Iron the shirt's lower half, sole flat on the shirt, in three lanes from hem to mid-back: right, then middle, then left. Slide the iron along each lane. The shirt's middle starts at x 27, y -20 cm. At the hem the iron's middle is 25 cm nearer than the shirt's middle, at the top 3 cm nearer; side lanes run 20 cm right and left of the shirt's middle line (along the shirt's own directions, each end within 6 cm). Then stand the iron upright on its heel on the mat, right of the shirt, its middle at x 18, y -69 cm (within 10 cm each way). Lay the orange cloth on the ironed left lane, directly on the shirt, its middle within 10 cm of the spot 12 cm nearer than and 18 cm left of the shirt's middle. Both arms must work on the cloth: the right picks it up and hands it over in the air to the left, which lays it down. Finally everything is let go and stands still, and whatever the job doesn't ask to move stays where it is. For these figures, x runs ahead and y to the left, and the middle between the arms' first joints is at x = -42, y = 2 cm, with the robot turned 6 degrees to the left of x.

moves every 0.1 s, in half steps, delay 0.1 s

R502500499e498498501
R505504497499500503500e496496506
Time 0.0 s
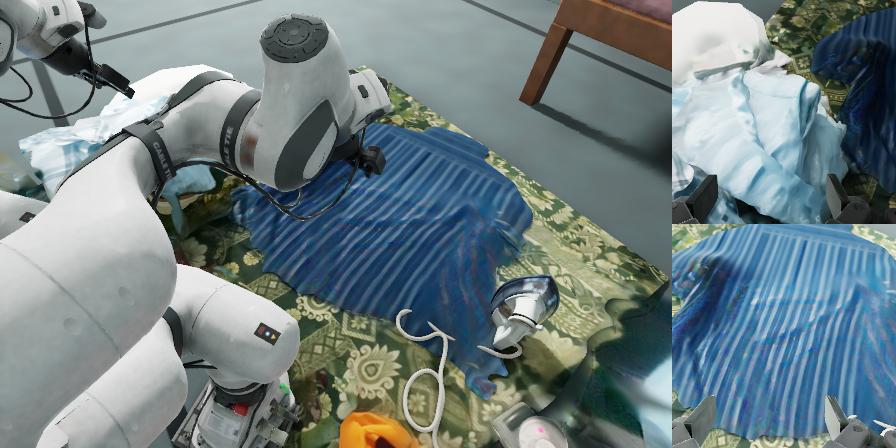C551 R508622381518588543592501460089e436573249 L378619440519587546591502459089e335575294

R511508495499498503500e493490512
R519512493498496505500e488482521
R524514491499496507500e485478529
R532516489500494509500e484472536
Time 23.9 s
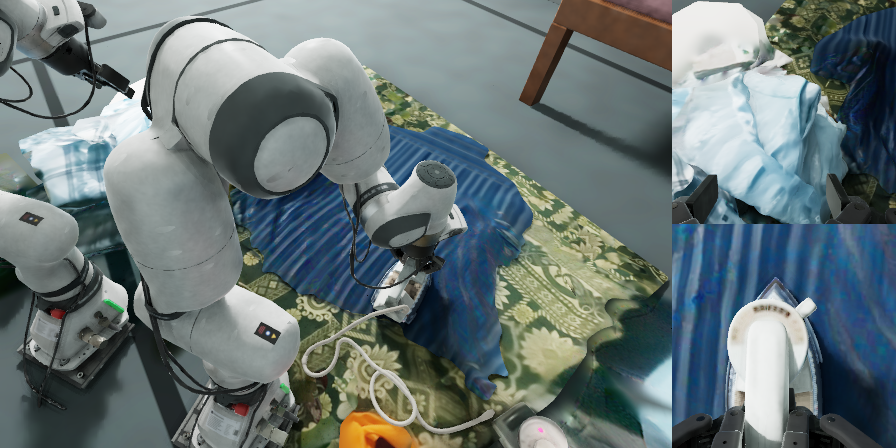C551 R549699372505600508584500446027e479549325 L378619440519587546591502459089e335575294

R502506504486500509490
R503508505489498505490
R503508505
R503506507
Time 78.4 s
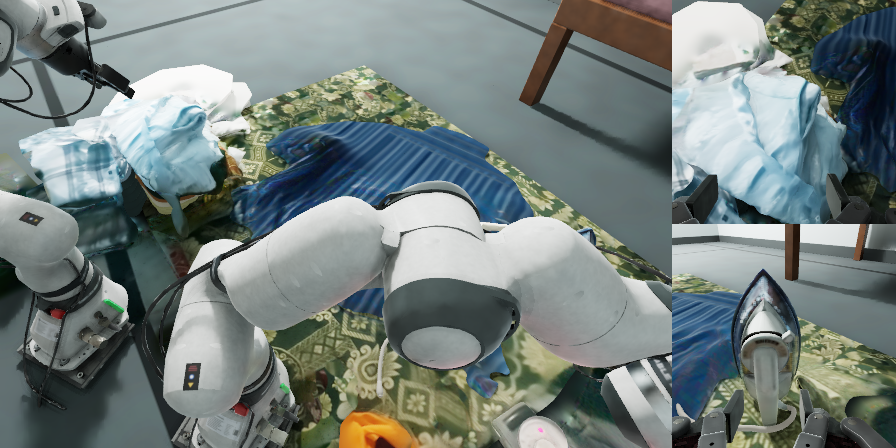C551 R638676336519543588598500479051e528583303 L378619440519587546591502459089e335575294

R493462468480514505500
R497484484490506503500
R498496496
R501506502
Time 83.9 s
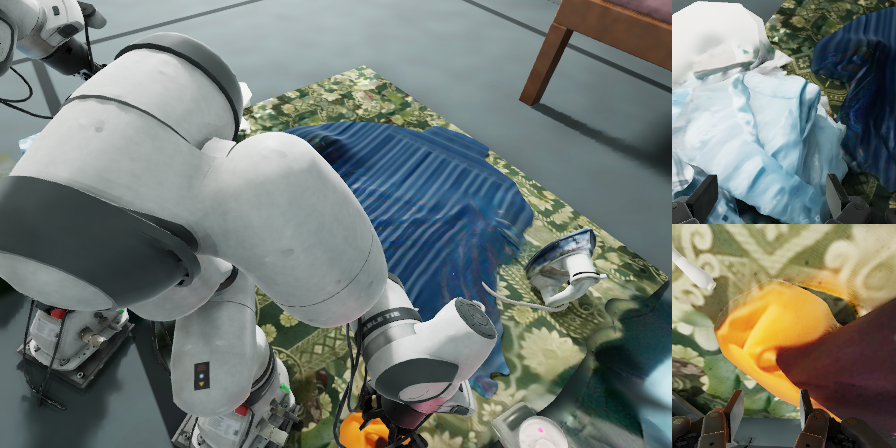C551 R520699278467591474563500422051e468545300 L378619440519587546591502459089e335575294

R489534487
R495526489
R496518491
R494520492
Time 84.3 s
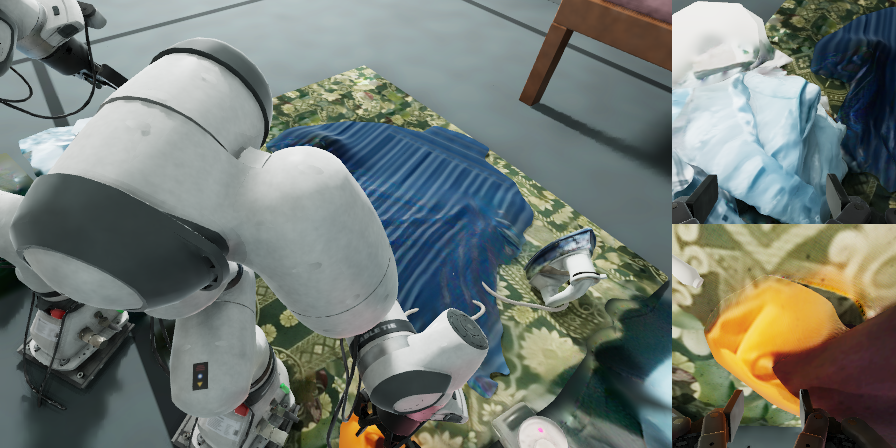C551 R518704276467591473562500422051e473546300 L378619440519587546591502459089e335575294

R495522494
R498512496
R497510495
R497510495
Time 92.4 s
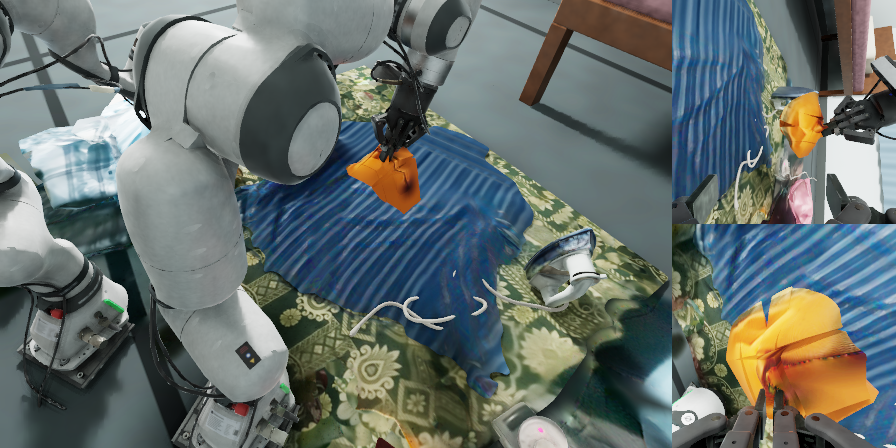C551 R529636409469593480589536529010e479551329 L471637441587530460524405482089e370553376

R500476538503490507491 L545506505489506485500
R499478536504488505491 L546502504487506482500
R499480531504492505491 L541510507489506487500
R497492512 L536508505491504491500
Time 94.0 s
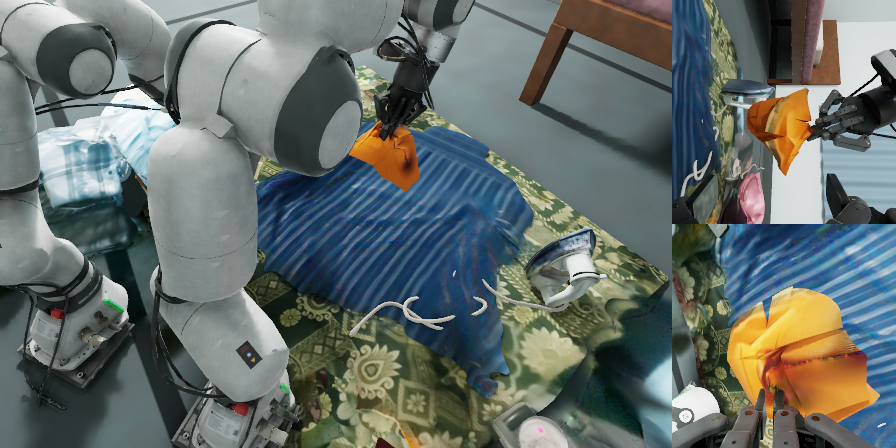C551 R529632416467592480585538536010e483554334 L490641442587505450504400498089e390566390

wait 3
L515500490
L532500483
L550502474
L557502471
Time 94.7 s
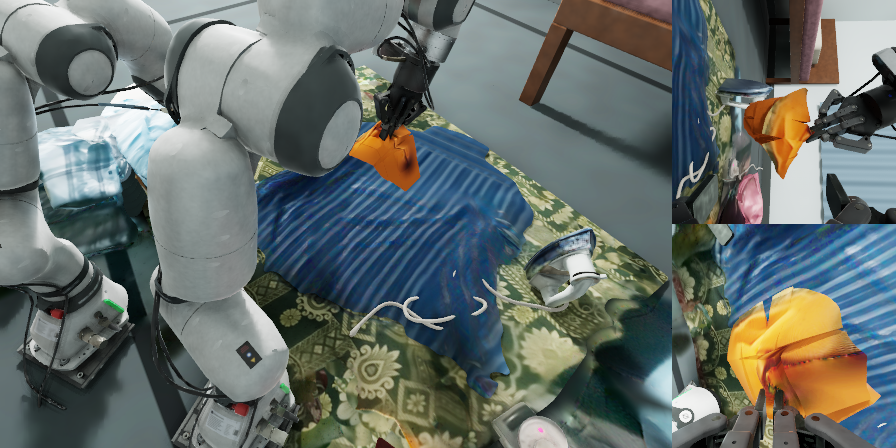C551 R529632416467592480585538536010e483554334 L495641439586504450503400498089e391566389

L559502470
L560502471
L558502472
L556504473
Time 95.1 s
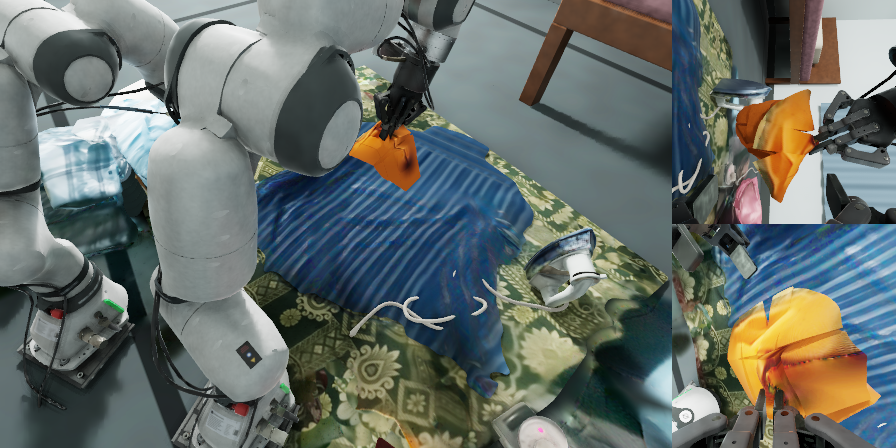C551 R529632416467592480585538536010e483554334 L506641433587504450503400498089e394567387

L550504474
L545504478
L526504490
L523504491
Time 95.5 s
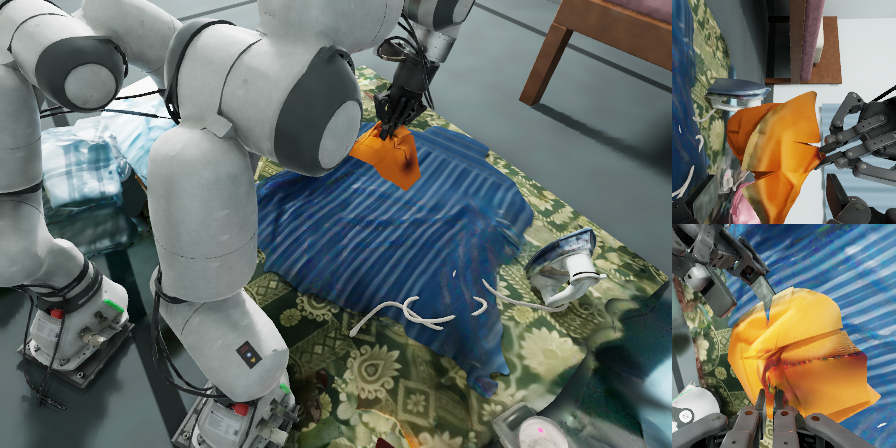C551 R529632416467592480585538536010e483554334 L517641427587504450503400498089e397568385

L523502489
L528502484
L518504491
L512504497
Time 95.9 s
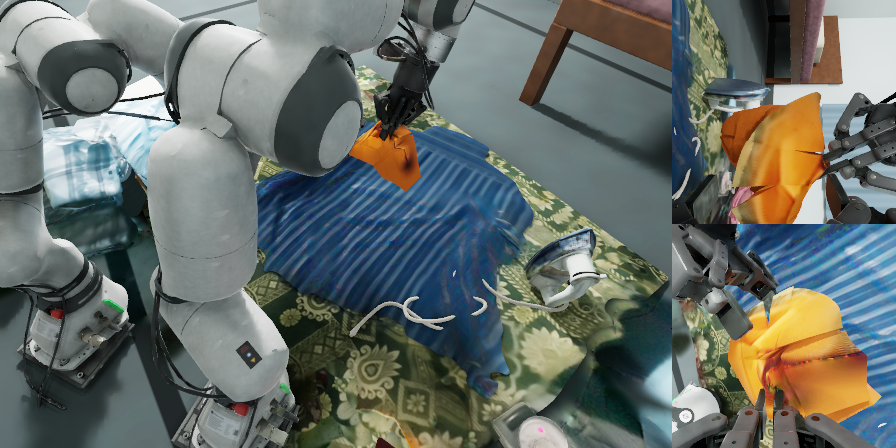C551 R529632416467592480585538536010e483554334 L521641425587504450503400498089e398569384

L512502497
L516502492
L516504492
L512502497
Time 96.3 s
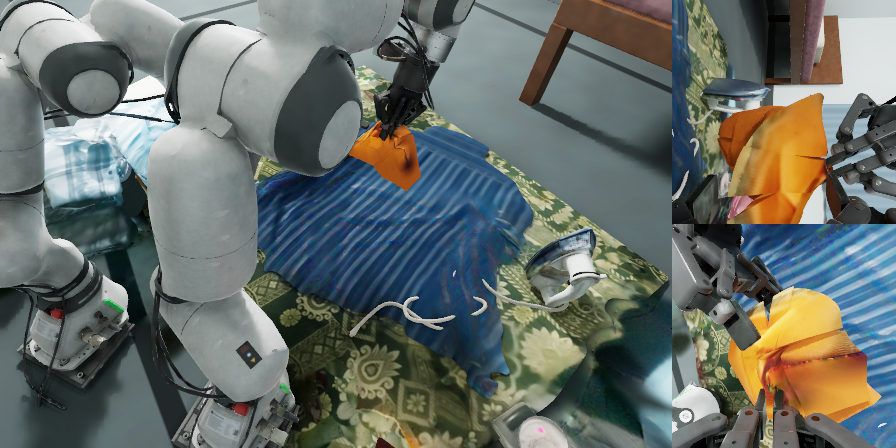C551 R529632416467592480585538536010e483554334 L523641423587504450503400498089e399569384

L512502497498500501460
L512502497498500501460
L509504496500500500460
L504502500500500500460
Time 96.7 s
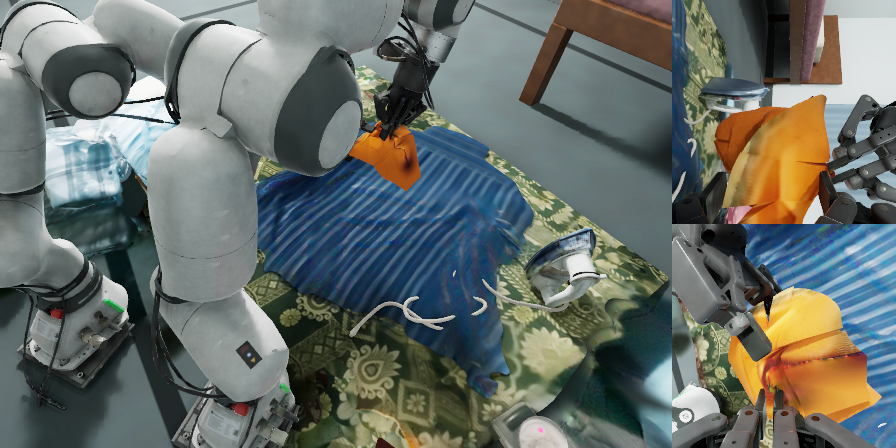C551 R529632416467592480585538536010e483554334 L525641422587504450503400499073e400570384

L500502500501500502460
L500504500501500502460
R496496502 L501508497501500502460
R496496500 L502514495501500502460
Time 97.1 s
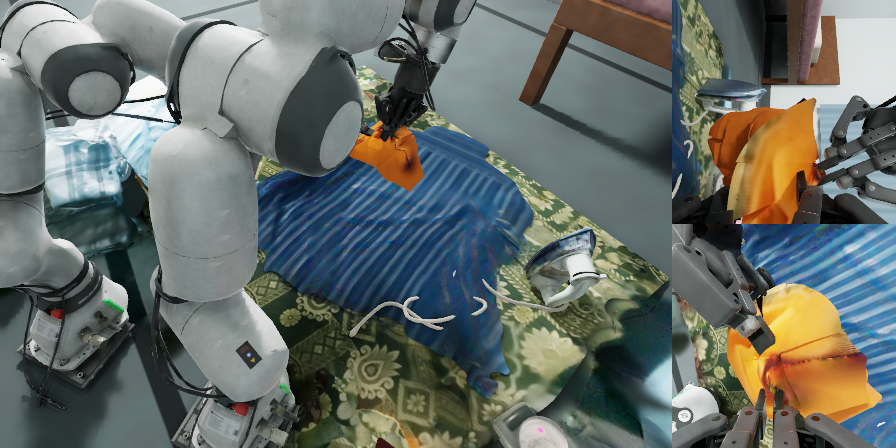C551 R530632416468592480585538536010e483554334 L525639423587502450502400499033e400570384

R494496501 L503518496502500504467
R494496501 L505518496502500504469
R494496501 L505518496502500504469
R496496500 L505518496502500504469
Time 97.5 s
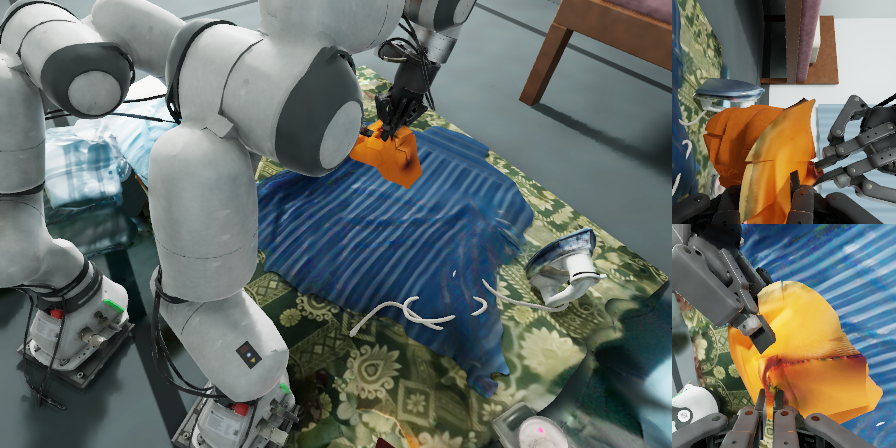C551 R529632416468592480585538536009e483554334 L525639423587502450502400499032e399570384

R496496500 L505518496
R496496500 L505518496
R496496500 L505518496
R496496500 L505518496
R496496500 L505518496
R496496500 L505518496
R496496500 L505518496
R496496500 L505518496
R496496500 L505518496
R496496500 L505520496
R496498500 L505520496
R496498500 L505518496
R496498500 L505518496
R496498500 L505518496
R496498500500500500536 L505518496
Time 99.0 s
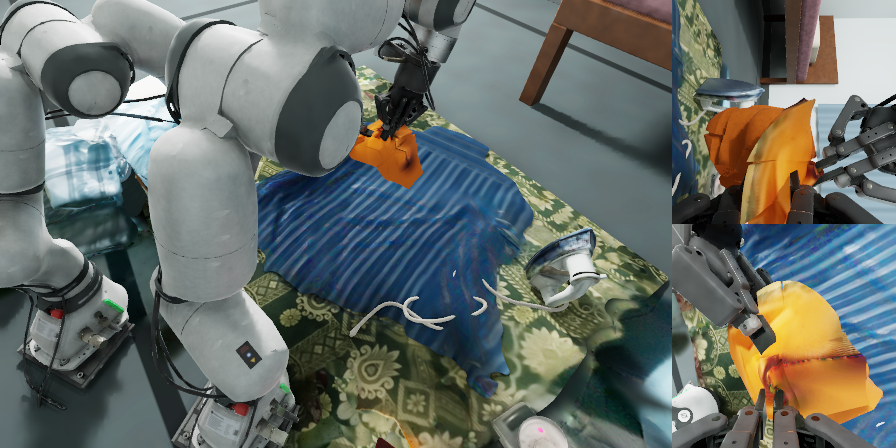C551 R529632416468592480585538536009e483554334 L525639423587502450502400499031e400570384

R496498500500500500536 L505518496
R496498500500500500535 L505518496
R509506496499500498525 L503500496500500500474
R510510497497500499515 L499498503500498500476
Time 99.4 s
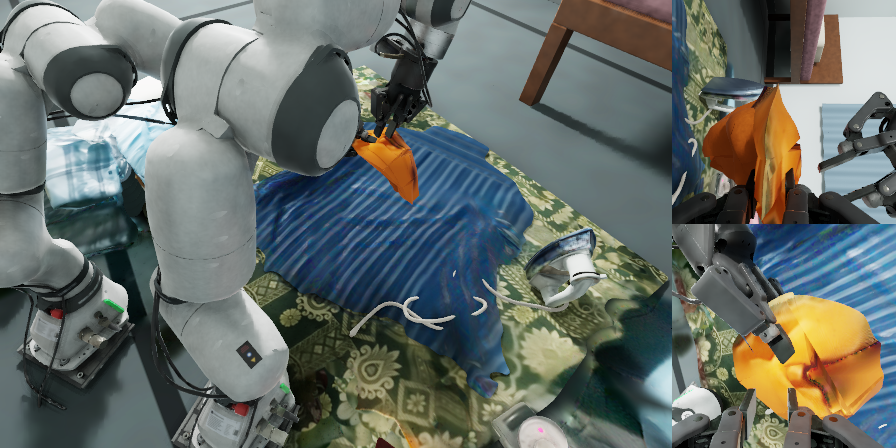C551 R528631416467592480585538536040e483553334 L525642422586504450503400498024e400570384

R505504502499500498505 L498502501500500500476
L499502498500500500476
hold
hold
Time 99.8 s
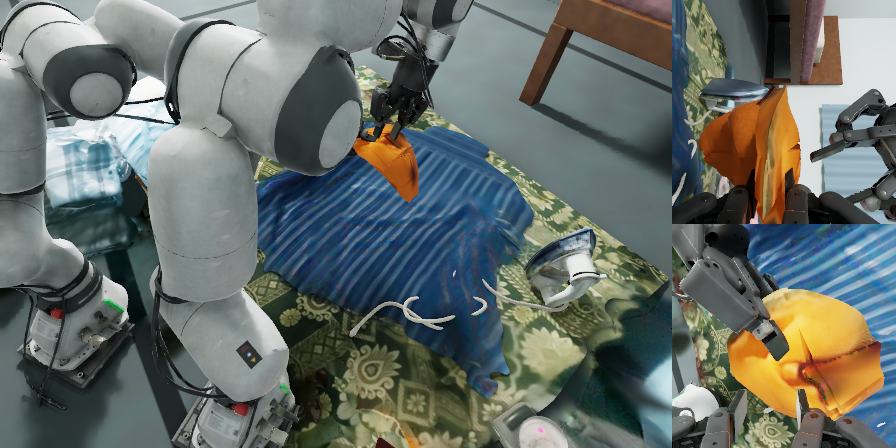C551 R529631417467592480585538536046e483554335 L525642422587504450503400498024e400570384

hold
hold
hold
hold
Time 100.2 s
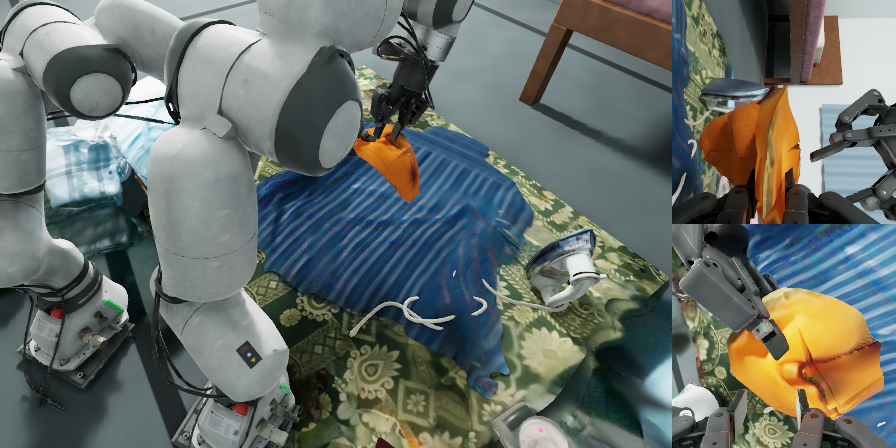C551 R529632416468592480585538536046e483554334 L525642422587504450503400498024e400570384

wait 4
R504486498
R506472495 L498500501
R513458489 L491510504504504503490
R519456484 L484518508505506506490
R532462474 L475530517507510510490
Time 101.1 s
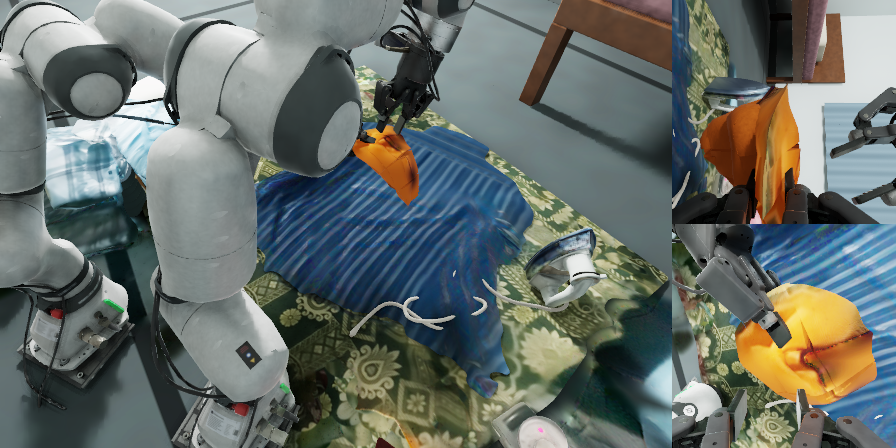C551 R531626415468593480586537536046e483553334 L524643423586506449505400496024e400570385

R539466466 L467538520510514511490
R548476457 L464544522510516511490
R550480456 L464542522510516511490
R534490470 L477528513506510508490
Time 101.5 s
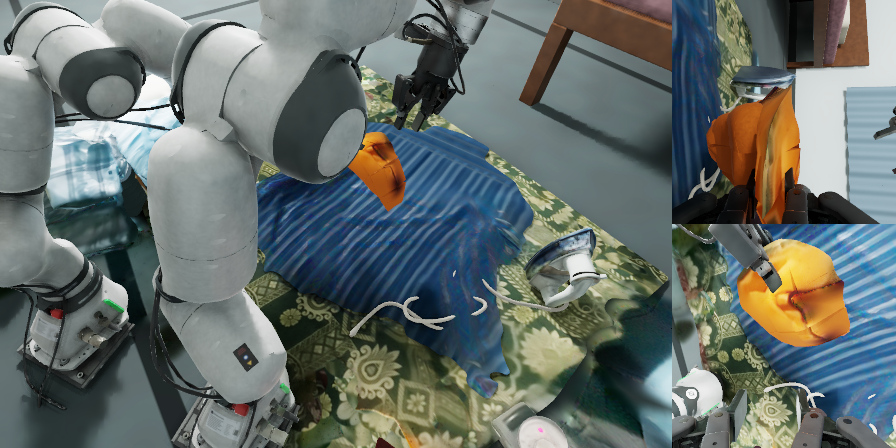C551 R539619407468593480586537536046e485553332 L517652427580517442512401488023e401573388

R534490470 L477526513506510508490
R543488464 L471534514508514512490
R539488466 L475530517506512508490
R537488467 L474530519506512508490
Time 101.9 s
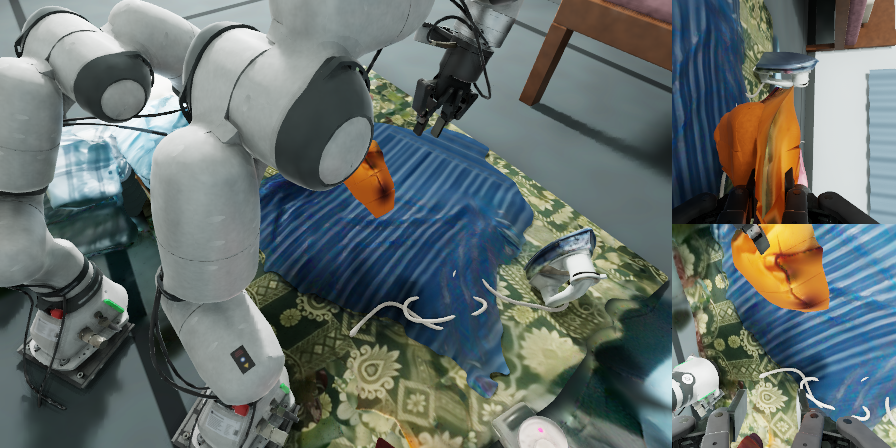C551 R548617400468593480586537536046e487554331 L511658429574525437518403482023e402576391

R539488466 L466542516510514511490
R533488471 L476528514506510508490
R525492479 L475526517506510508490
R521492483 L468538517511514513490
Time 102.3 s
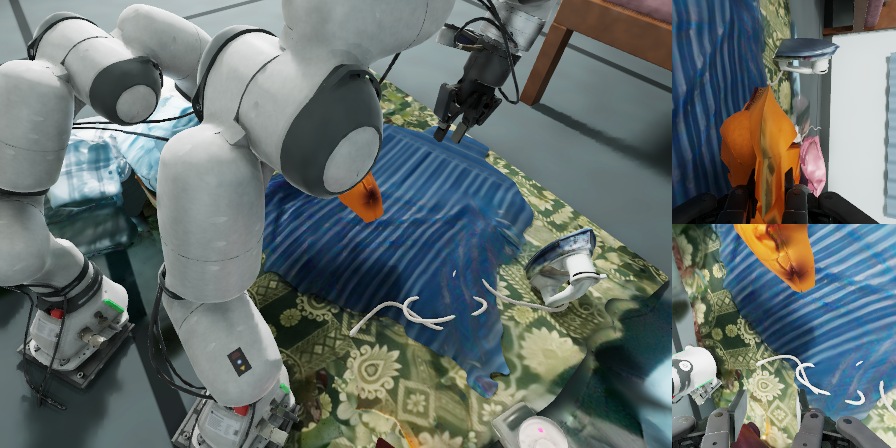C551 R555615393468593480586537536046e490555330 L505666433566534433522406474023e404580394

R518494482 L458550524513516514490
R507496492 L458548524511516513490
R495500504 L460548523511516513490
L466544525511514513490
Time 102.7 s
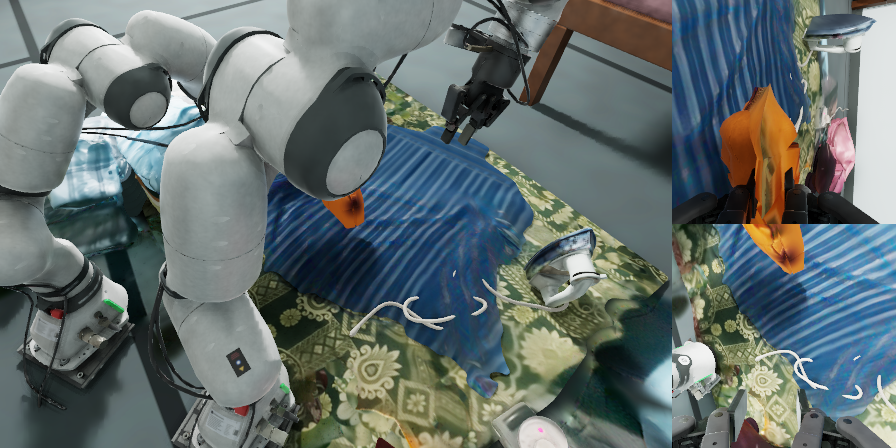C551 R558614391468593480585537536046e491555330 L498675437556545431527411464023e405584397

L469546528510508511490
L470548530508506507490
L474550530508504507490
L479548530508502507490
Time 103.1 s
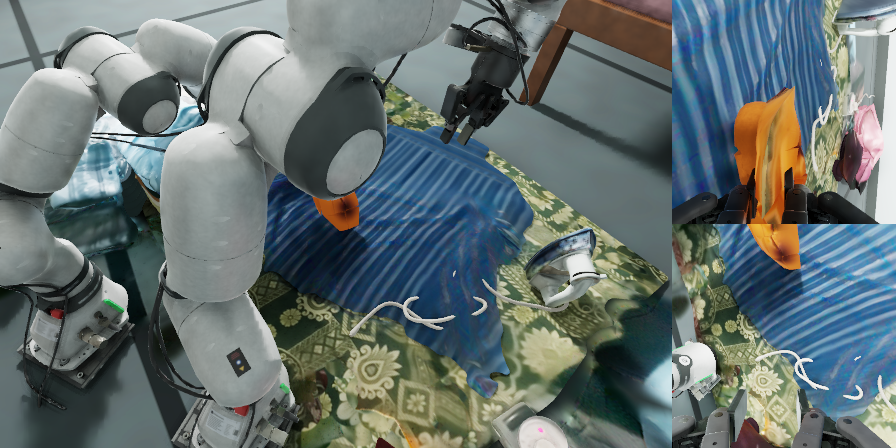C551 R558614391468592480585538536046e491555330 L491685443549554431531416456023e406589400

L480546532510500506490
L477546531507500505490
L477550531507500505490
L478550533508502507490
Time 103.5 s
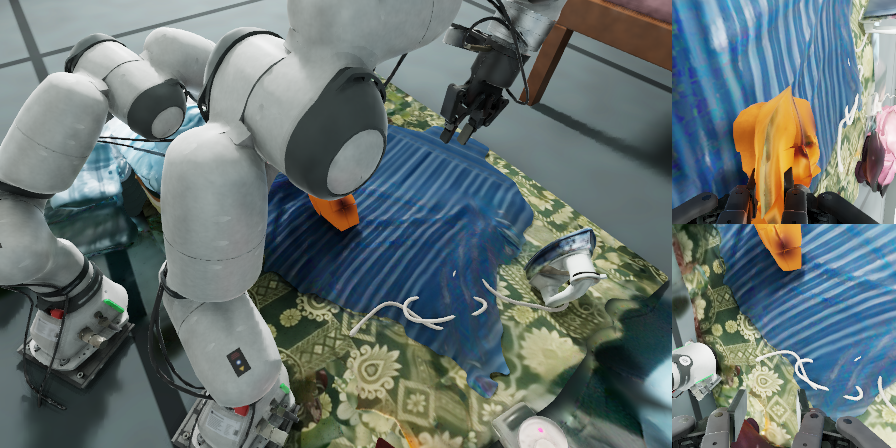C551 R558614391468592480585538536046e491555331 L487695449546560434535420451022e407593402

L480544532508502507490
L479540530507500505490
L485526520
L487520515504500503490
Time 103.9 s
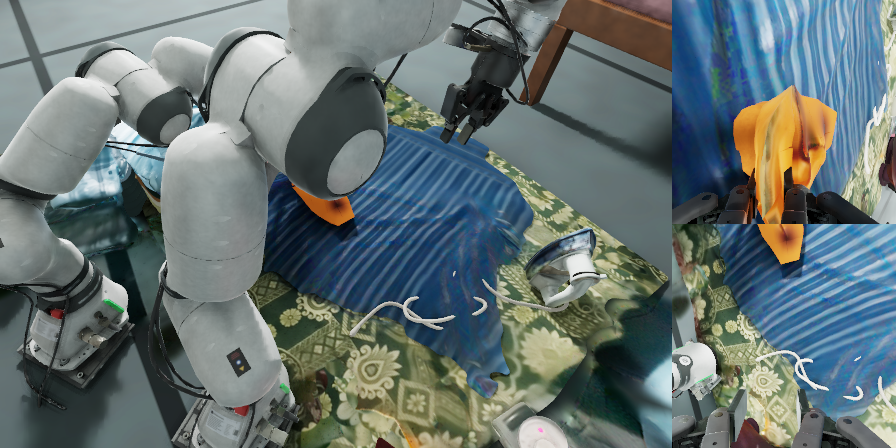C551 R558614391468592480585538536046e491555331 L482704455544565438538424447022e408598405

L489518519504502505490
L487520519504502505490
L490516516
L490510511503500501490
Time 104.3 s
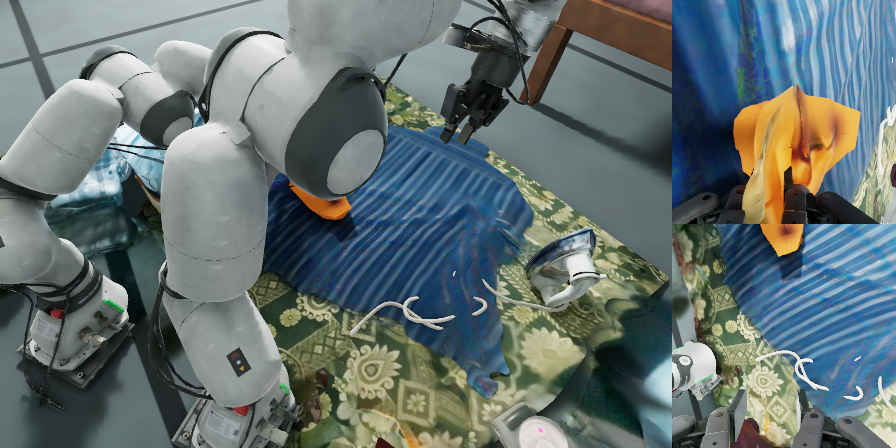C551 R558614391468592480585538536046e491555331 L481707458542567439539426445022e408600406

L490510511
L490512511504500503490
L490512511
L491512513
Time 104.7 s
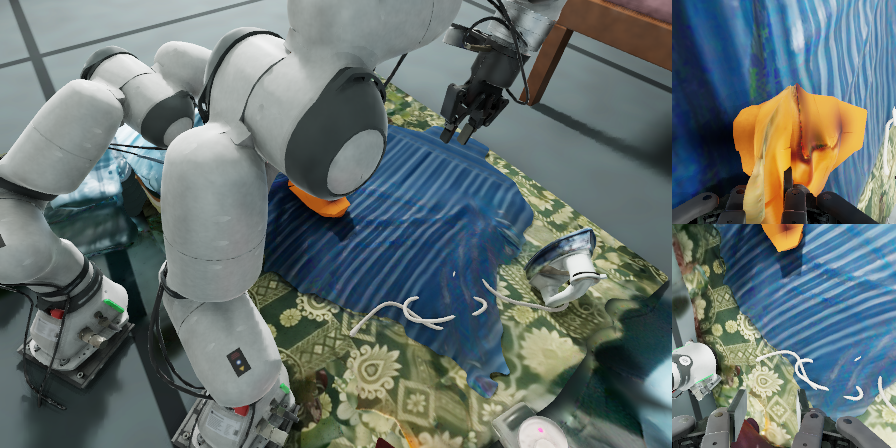C551 R558614391468592480585538536046e491555331 L479708460542569440539427444022e407601407

L489514514502500504490
L492510511
L495506504
L496506502
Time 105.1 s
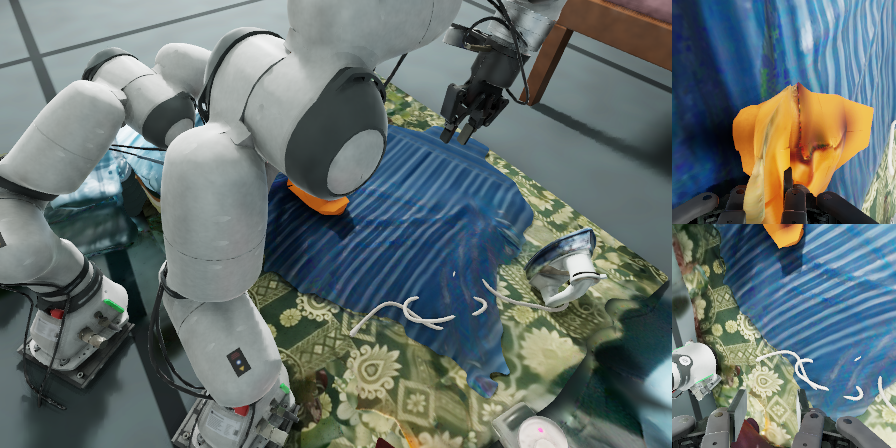C551 R558614391468592480585538536046e491555331 L478709462542569441540428443022e407602408

L496506502
L496506502
L496506502
L498504501
hold
L499502503500500500528
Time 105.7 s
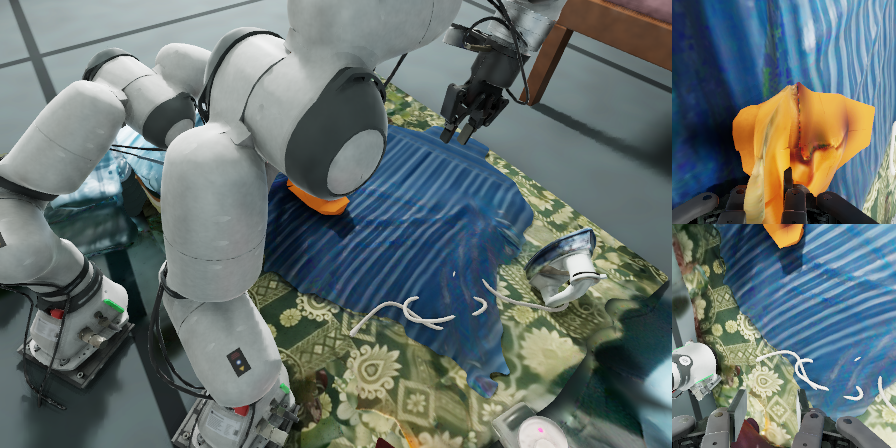C551 R558614391468592480585538536046e491555331 L478710462541569441540428443022e407602408

L501502502500500500528
L500500500500500500528
L501496497500500500521
L502496499500500500512
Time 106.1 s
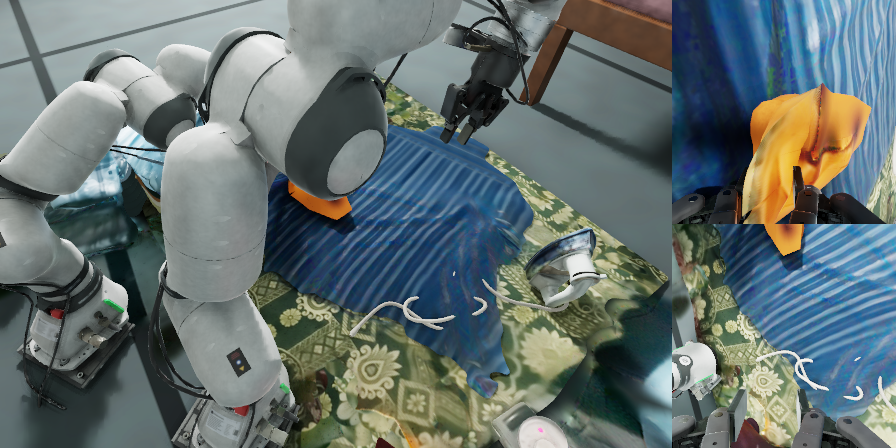C551 R558614391468592480585538536046e491555331 L478710462541570441541428443041e407603408

hold
hold
hold
hold
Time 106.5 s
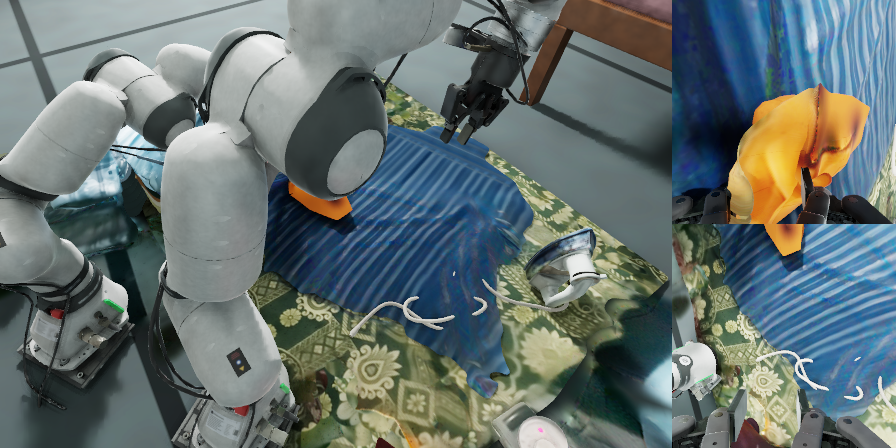C551 R558614391468592480585538536046e491555331 L478710462541570441541429443050e407603408

hold
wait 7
L495488507
L488478517
L478466528
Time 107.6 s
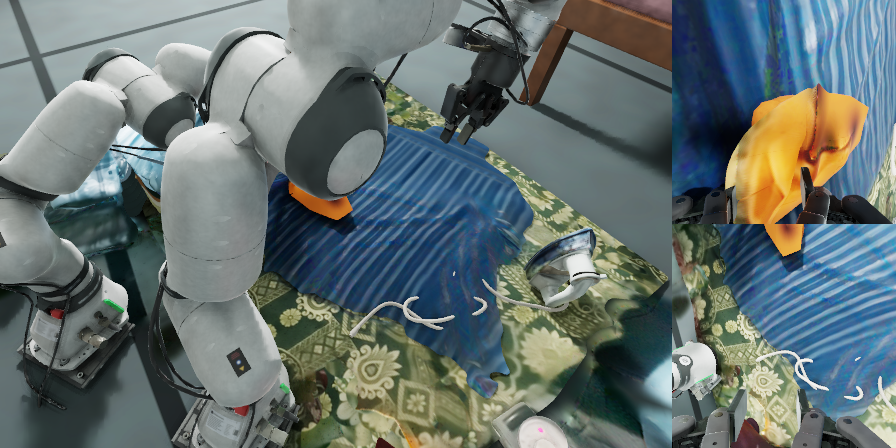C551 R558614391468592480585538536046e491555331 L477708463541570441540428443050e406602409

L475464532
L477458531
L481454529
L486436522
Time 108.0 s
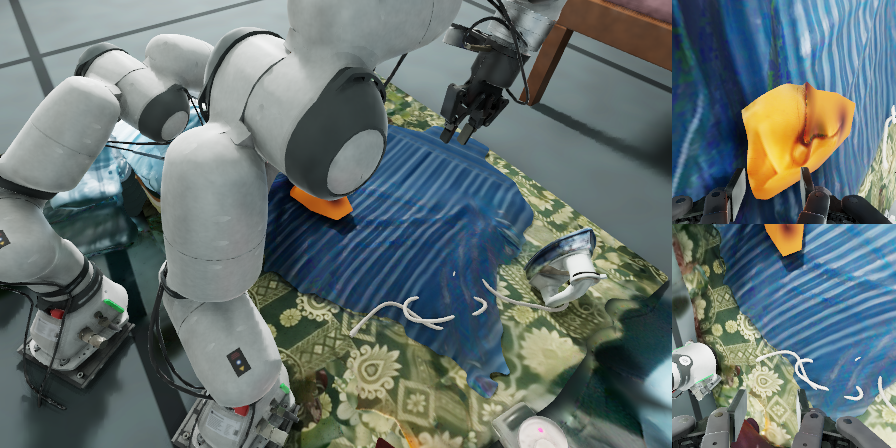C551 R558614391468592480585538536046e491555331 L473701469541570441540428443050e403600410

L489424514
L493414508
L493414508
L493430508
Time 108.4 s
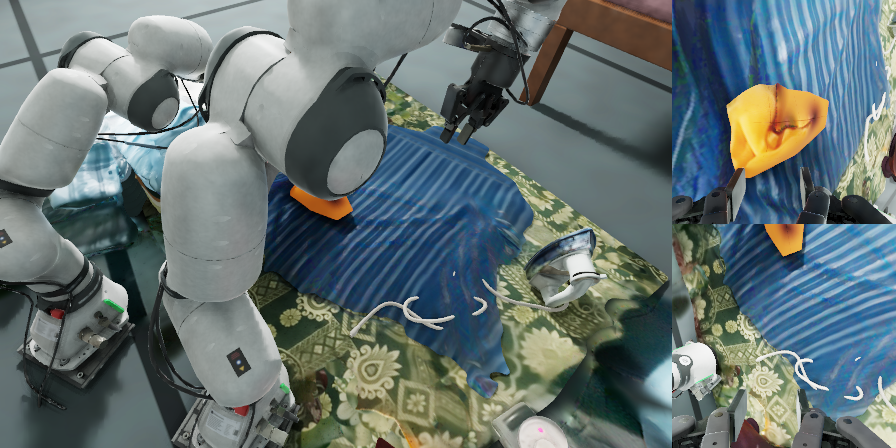C551 R558614391468592480585538536046e491555331 L471682472541570441540428443050e400594410

L495442507
L497474504
L498494501
L500506500
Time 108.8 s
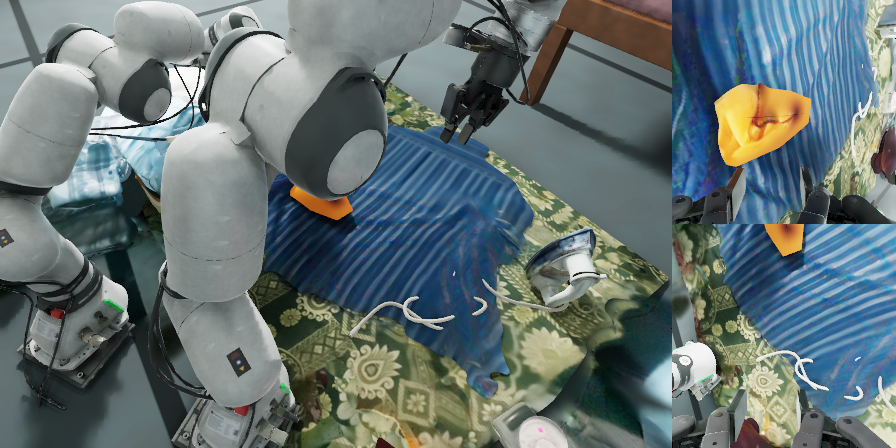C551 R558614391468592480585538536046e491555331 L470674473541570441540428443050e398591409

hold
hold
hold
hold
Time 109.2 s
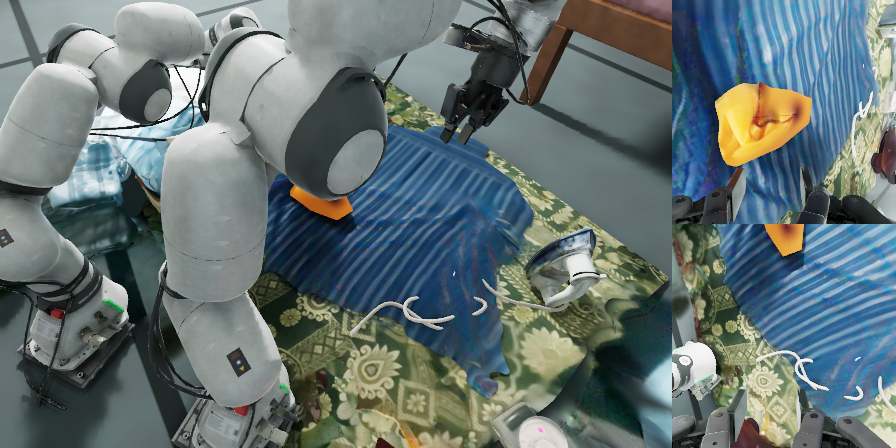C551 R558614391468592480585538536046e491555331 L470674473541570441541428443050e398591409

hold
hold
hold
hold
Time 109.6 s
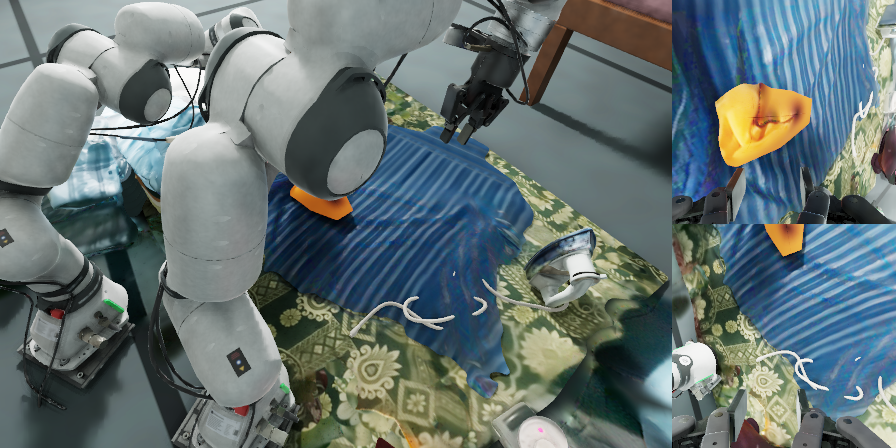C551 R558614391468592480585538536045e491555331 L470674473541570441541428443050e398591410

hold
hold
hold
hold
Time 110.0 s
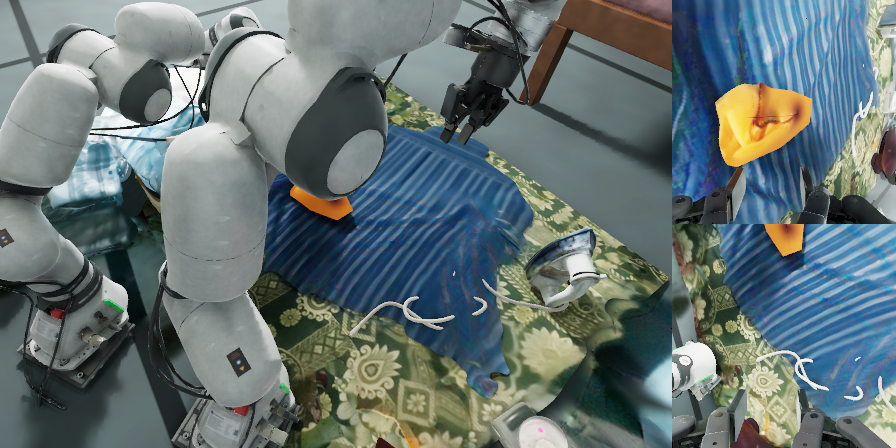C551 R558614391468592480585538536045e491555331 L470674473541570441541428443050e398591410

hold
hold
hold
hold
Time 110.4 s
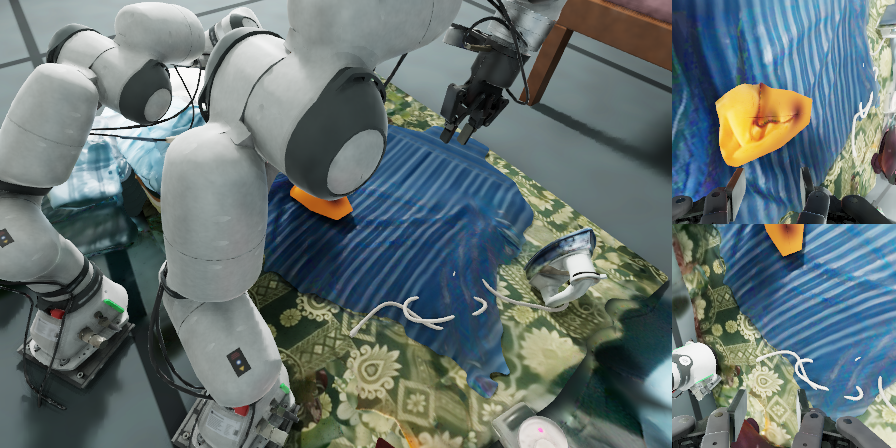C551 R558614391468592480585538536045e491555331 L470674473541570441541428443050e398591410

done
